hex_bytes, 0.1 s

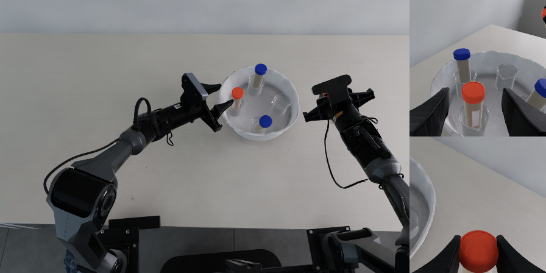R 314 729 392, 5 62 78, 91 -35 21, 34. L 34 747 399, 81 29 52, 54 -1 -84, 53. Camera 959, -2 94 35, 100 2 0

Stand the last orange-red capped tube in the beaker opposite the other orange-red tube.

8877B680E86B8D4805C5E80C8057D28247E57F3764
